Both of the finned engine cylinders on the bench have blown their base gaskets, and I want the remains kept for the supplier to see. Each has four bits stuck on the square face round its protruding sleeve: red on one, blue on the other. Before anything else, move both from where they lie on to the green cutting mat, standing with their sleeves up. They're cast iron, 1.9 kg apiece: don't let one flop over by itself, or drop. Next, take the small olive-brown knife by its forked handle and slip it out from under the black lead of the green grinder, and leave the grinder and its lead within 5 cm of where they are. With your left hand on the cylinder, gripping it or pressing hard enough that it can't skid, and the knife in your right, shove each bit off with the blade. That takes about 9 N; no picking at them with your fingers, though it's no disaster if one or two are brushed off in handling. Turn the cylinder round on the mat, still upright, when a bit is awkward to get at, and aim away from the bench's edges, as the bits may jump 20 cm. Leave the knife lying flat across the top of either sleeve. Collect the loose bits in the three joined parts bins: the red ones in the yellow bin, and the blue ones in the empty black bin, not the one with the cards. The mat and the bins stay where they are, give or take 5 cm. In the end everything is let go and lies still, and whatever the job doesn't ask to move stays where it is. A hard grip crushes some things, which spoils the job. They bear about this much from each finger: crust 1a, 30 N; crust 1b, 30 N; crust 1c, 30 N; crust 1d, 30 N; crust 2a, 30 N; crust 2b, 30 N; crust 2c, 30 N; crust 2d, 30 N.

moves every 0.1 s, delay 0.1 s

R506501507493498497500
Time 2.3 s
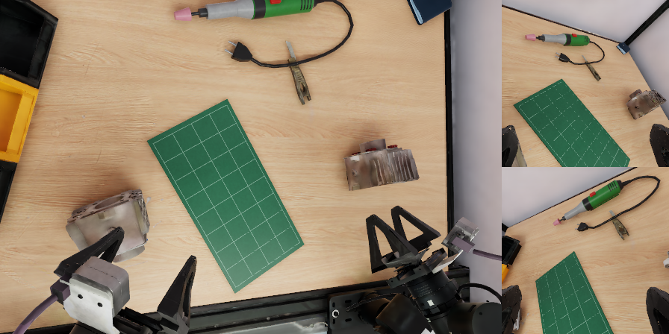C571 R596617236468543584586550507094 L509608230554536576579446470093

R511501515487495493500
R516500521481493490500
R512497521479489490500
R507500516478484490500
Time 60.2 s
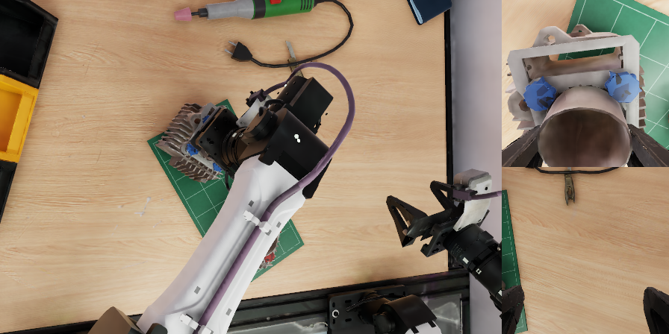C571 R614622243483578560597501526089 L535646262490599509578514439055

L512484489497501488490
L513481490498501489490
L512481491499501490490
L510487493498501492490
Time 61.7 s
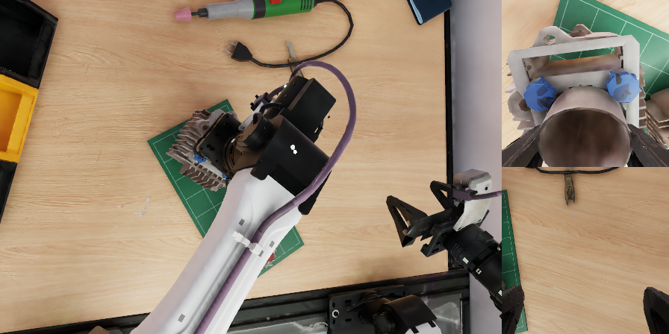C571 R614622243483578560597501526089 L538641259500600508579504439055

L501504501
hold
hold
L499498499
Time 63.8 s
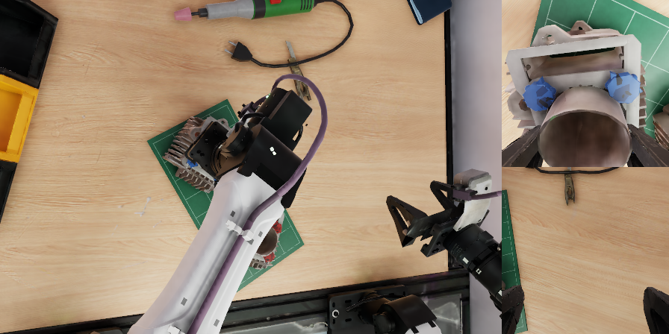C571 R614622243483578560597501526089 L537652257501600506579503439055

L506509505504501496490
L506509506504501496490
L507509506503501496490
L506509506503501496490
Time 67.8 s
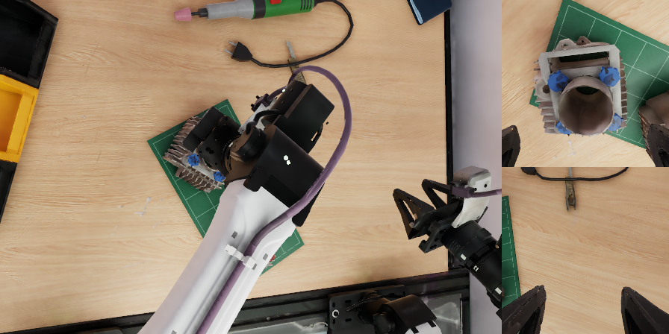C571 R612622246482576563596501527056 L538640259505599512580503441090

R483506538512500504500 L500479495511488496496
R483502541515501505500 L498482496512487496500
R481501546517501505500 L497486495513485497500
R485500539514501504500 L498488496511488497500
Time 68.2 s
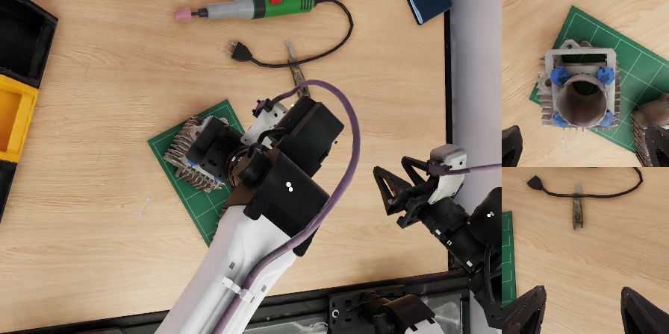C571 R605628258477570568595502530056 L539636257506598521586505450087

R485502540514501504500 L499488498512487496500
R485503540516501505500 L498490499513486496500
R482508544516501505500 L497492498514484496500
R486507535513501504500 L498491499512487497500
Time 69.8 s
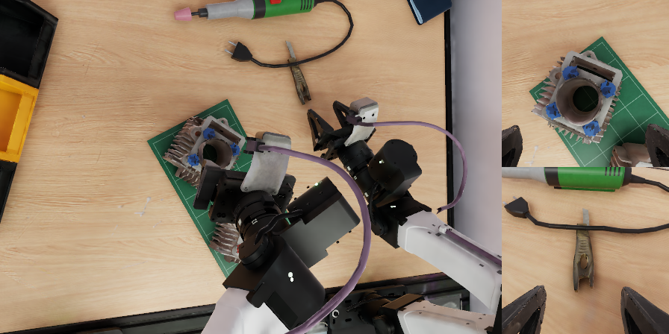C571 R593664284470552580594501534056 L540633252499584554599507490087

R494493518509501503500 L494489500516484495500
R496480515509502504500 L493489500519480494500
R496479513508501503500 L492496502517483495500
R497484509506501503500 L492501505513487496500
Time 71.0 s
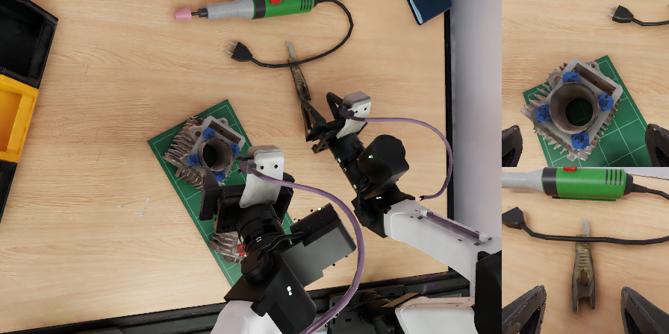C571 R591662288470545584594501533056 L541637253495575566600500508087

L489505506504495501500
L489504505504495502500
L489504505504495502500
L489504505504495502500
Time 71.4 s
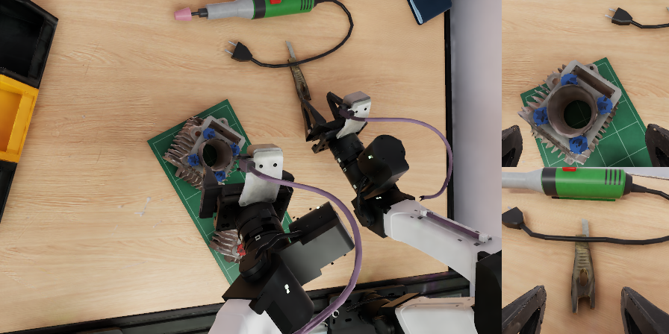C571 R591662288470545584594501533056 L542637253495574567600500508087

L489505505503496502500
L490504504503496502500
L493501503502497501500
L497499502
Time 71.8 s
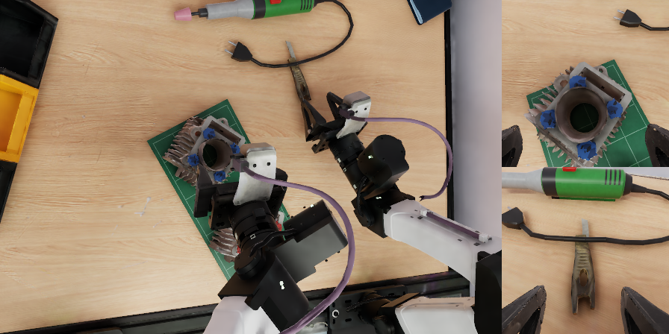C571 R591662288470544584594501533056 L539638254491573568599502511087

hold
hold
hold
hold
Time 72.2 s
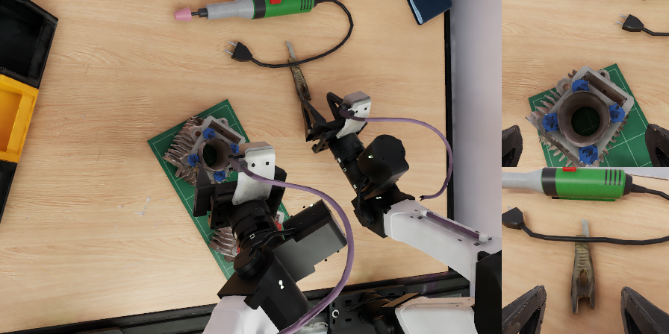C571 R591662288470544584594501533056 L539638255491572569599501512087

R498506506 L499511503499500499495
R496512511 L498520507498499499495
R496513511 L499519507
R497520510498501500495 L502520508498500498493
R498520508498501500495 L505517507498502497495
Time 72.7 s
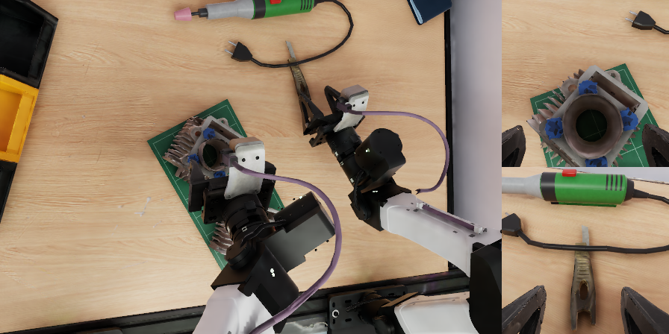C571 R590664292470544585594501533055 L536643257488572568599502515080

R497517511 L505517507498502497500
R498514508 L506514505498502497500
R498513506 L507512504498503498495
R498512505 L507509502498504498495
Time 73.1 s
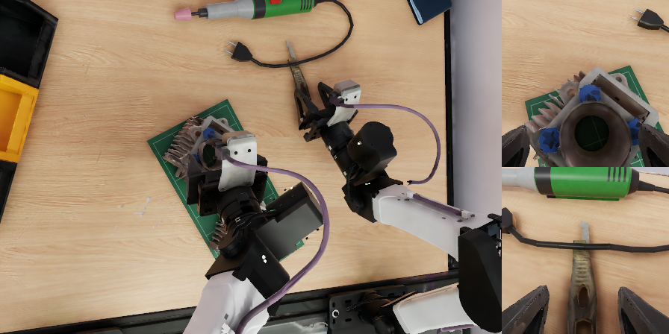C571 R589667295470544585595501533052 L536647259488572568599500517075

R498513506 L506509502498504499495
R499514505 L505509502498503499500
R499515505499501500495 L506508501497503500500
R499514504499501500495 L506506500497504500500
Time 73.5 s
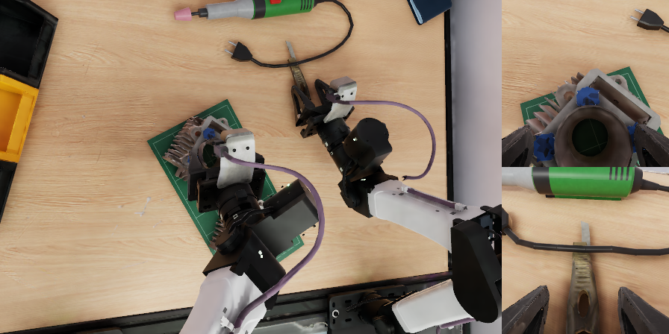C571 R588669296470544585595501533051 L536648260489572568599499517071

R500512503499501500494 L505504499497504499500
R500510501 L506502499498504499500
R501508500 L506502499498503499500
R501508500 L506502498498503499500
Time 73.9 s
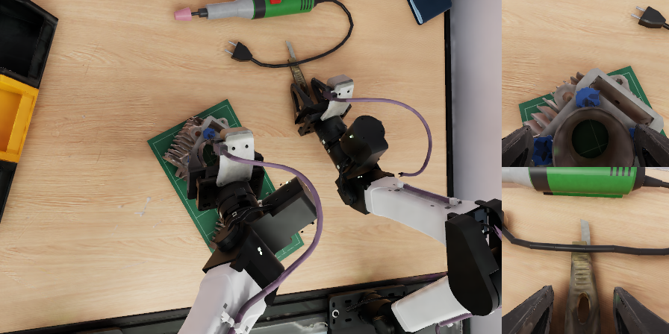C571 R588670298471544585595501532045 L536649260489573568599500516071

R501508499 L505502498498503499500
R501509499499501500495 L504501498499502499495
R501508499499501500495 L503500499499502500495
R501505499499500500490 L501500499500501500490
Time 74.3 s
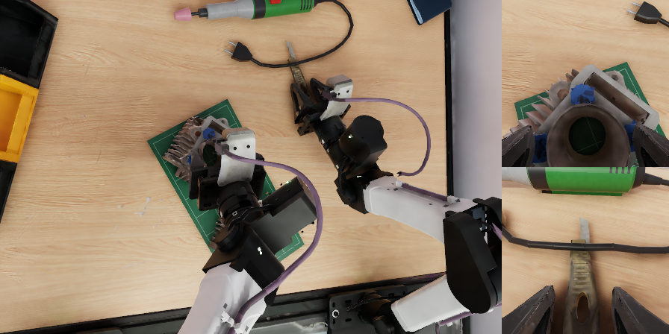C571 R588672298471545585595501532040 L537650260491574567599499514066

R500501499500500500490 L501500500500500500490
R500501499500500500490 L501499500500500500490
R500501499500500500490 L500500500500500500490
R500501499500500500490 L500499500500500500490
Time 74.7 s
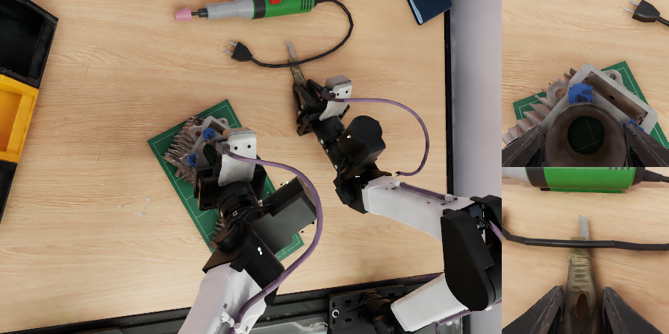C571 R588672298471544585595501531026 L538650260492574567599499513054

R500501499500500500490 L499500500500499501490
R500501499500500500490 L499499500500499501495
R500501499499500500495 L499499500500499501495
R500501499499500500495 L499499500500499501495
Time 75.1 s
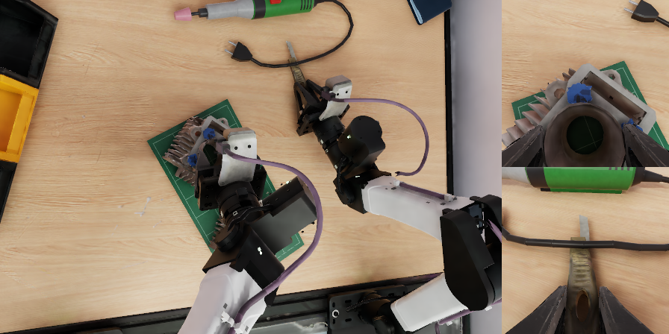C571 R588672298471544585595501531023 L538650260492574567599499513054

R500501499499500500495 L499499500500499501505
R500501499499500500505
hold
hold
hold
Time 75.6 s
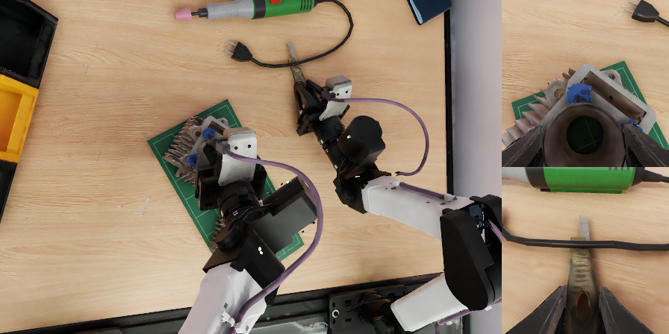C571 R588672298471544585595502531023 L538650260492574567599499514054

hold
hold
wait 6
R501501497500500500490
R502500495
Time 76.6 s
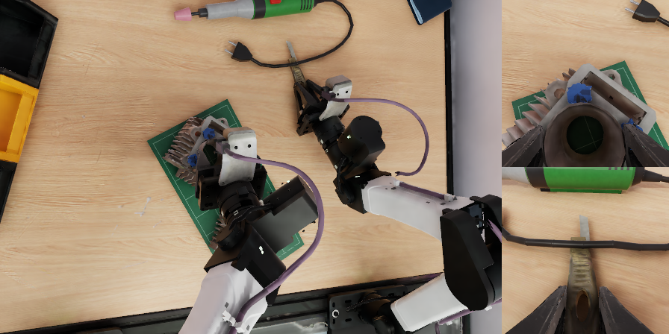C571 R588672298471544585595502531023 L538650260492574566599499514054

R502500493
R503500491
R505500485
R507499479
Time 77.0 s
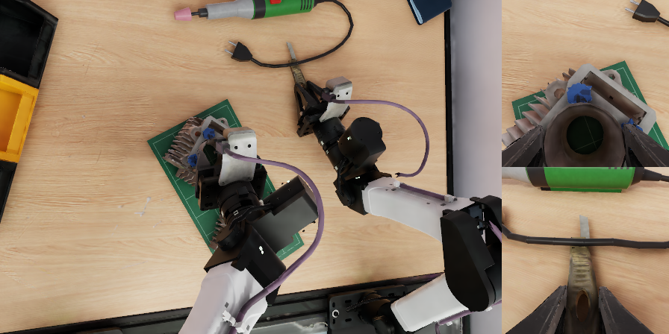C571 R589672296471544585595502531023 L538650260491574566599499514054

R508499475
R508499474
R508498476
R508498476
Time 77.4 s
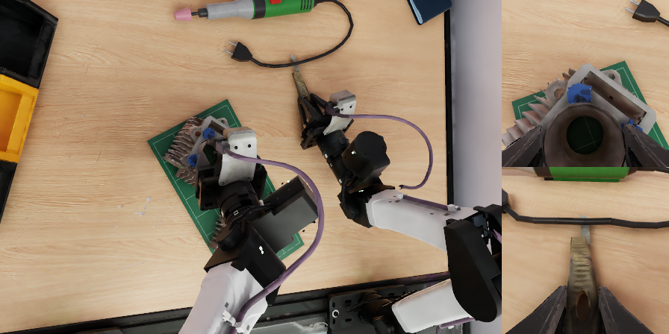C571 R591672290471545585595502531023 L538650260491574566599499514054

R508494476
R508492476
R506491483
R505478488
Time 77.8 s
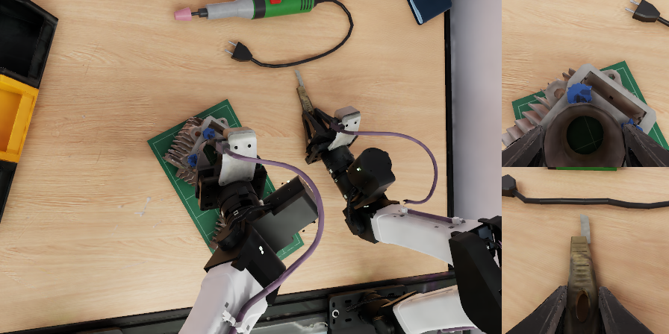C571 R593672281472547584595502531023 L538650260491574566599499514054

R503465493
R503467495503500501490
R502474499504500501490
R501493499
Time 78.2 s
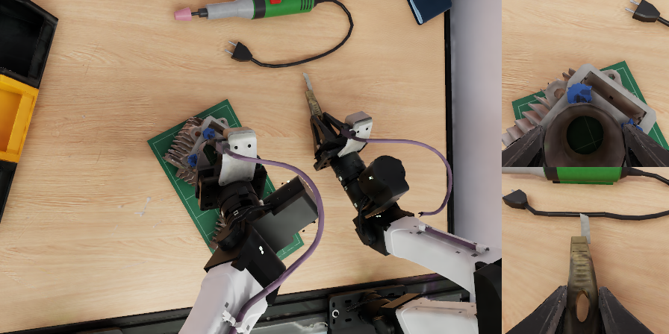C571 R594662280471543585595502531023 L538650260491574566599499514054

R502504497
R502502498
hold
hold
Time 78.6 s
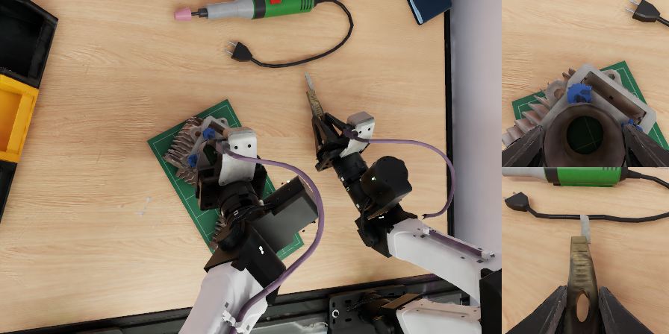C571 R594664279471546584595502531023 L538650260491574566599499514054

R501497502
R500496502
R499497502
R499497502
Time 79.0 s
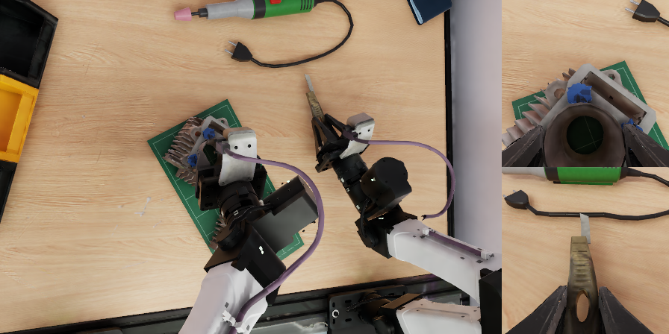C571 R594663279471545585595502531023 L538650260491574566599499514054

hold
hold
hold
hold
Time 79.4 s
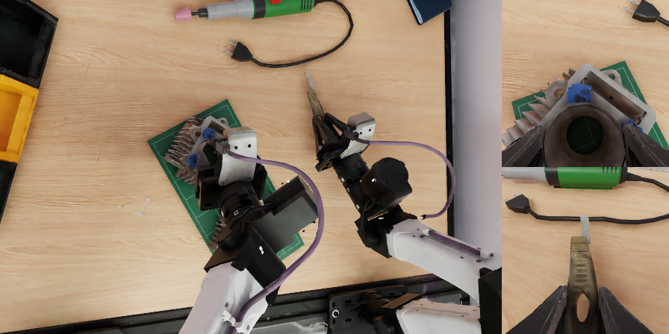C571 R594663279471544585595502531023 L538650260491574566599499514054

hold
R498490499498496499490 L499500500501500500490
R496480498497492498490
R494470497496489498490
R494459499498487497490
R494462499497487497490
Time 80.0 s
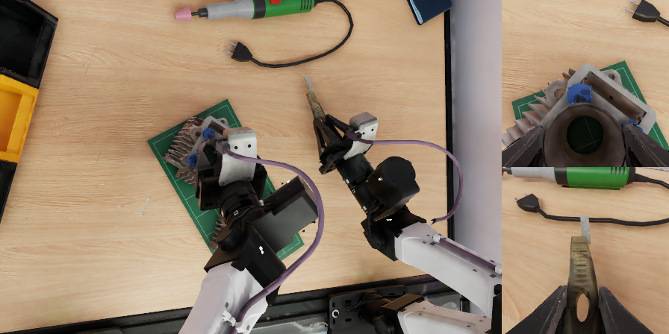C571 R593658278467546582593502537023 L538650260491574566599499514054

R494472495494486496490
R494479492492485495490
R494480491492485495490
R492477490492481495490
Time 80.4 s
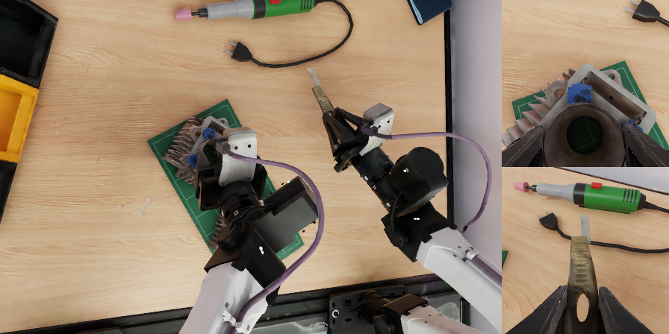C571 R591647279457549576587501549023 L538650260491574567599499514054

R490475488492478494490
R488478487491474494490
R487483483490473494490
R486490480489471494490
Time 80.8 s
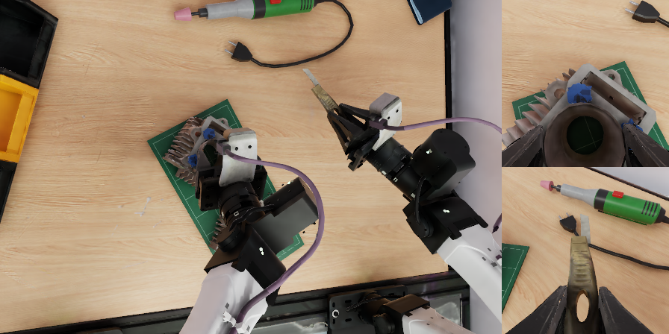C571 R588639279446554564576500565023 L538650260491574567599499514054

R487496478488471494490
R487503478487471494490
R488507477487471494490
R488506475487471495490
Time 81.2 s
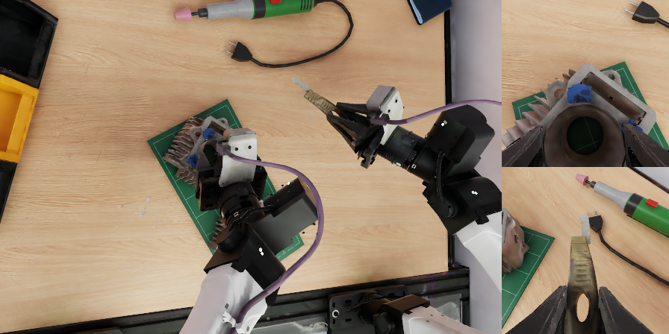C571 R584637277436562545558500581023 L538650260491573567599499514054

R488504475488470495490
R489502474488470496490
R489501473488471496490
R489501471487471497490
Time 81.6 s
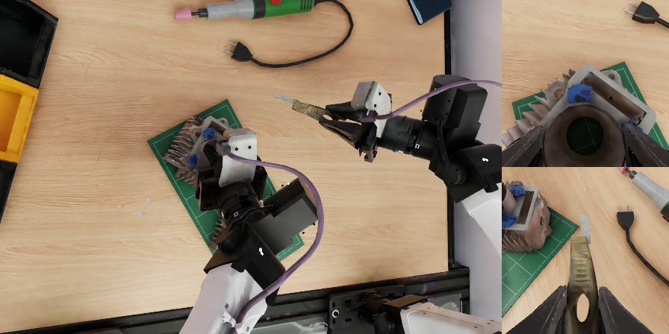C571 R581639276432569524536503593023 L538650260491573567599499514054

R488500469486471497490
R477501471486473498490
R469503471487475498490
R471501471488481500490
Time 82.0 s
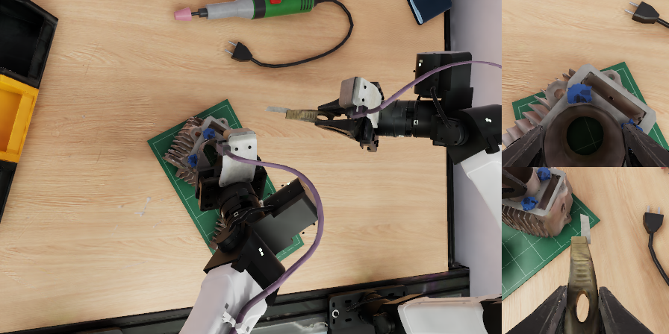C571 R577641275433574504514508599023 L538650260491573567599499514054

R473501474490488501490
R479500480492494502490
R481499486493497502490
R482500489493498502490
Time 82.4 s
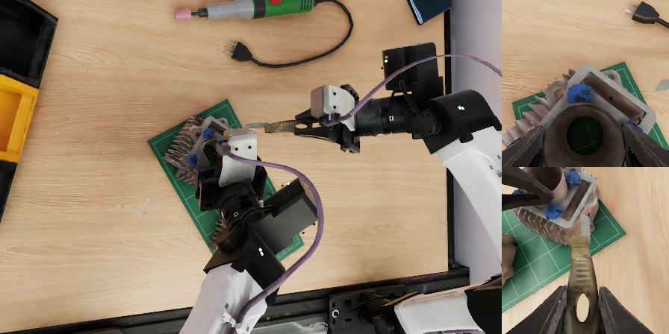C571 R570642271434575495504511599023 L538650260491573567599499514054

R483502490493499502490
R485500493494500503490
R488498494495501503490
R488498494495501502490
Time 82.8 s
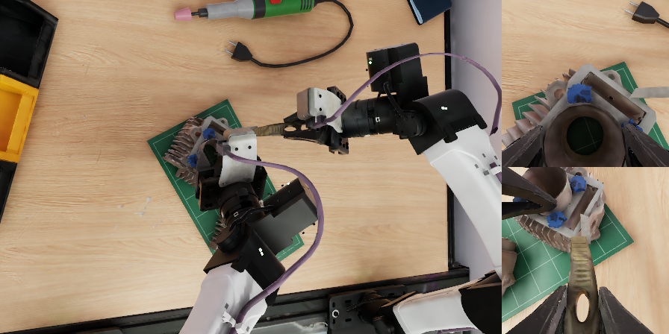C571 R566644270434575493503512599023 L538650260491573567599499514054

R488500492494500502490
R488502491494500502490
R491501491494500501490
R494499491494501501490
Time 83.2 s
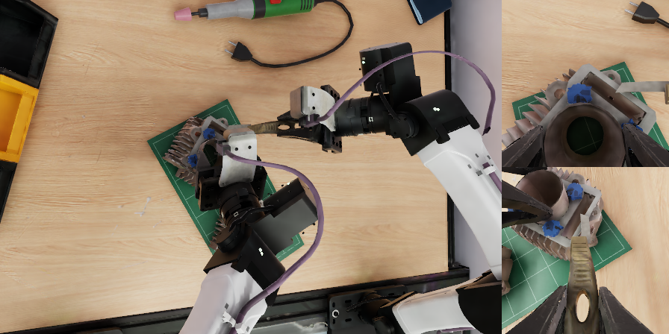C571 R563645271433574494503511599023 L538650260491573567599499514054

R497499490493500501490
R498499490493500501490
R498499489493500501490
R498498489494500501490
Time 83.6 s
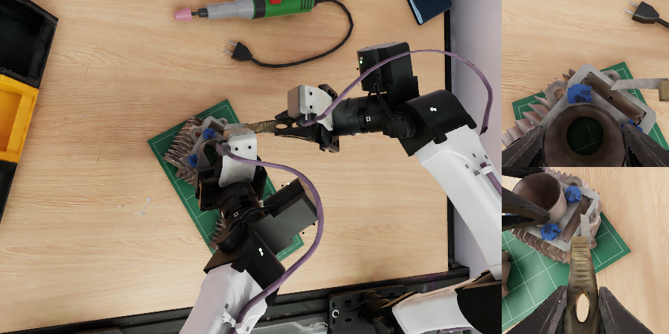C571 R563646271433574494503511599023 L538650260491573567599499514054

R498497490494500501490
R498497491495500501490
R499497493496500501490
R499497496
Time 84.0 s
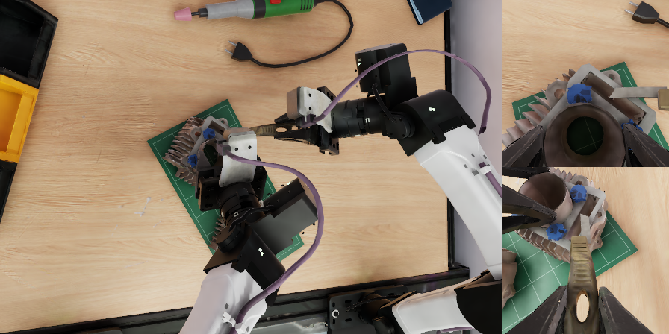C571 R563646269433574491504516599023 L538650260491573567599499514054

R499497499
R500498500
R500498501
R500498502
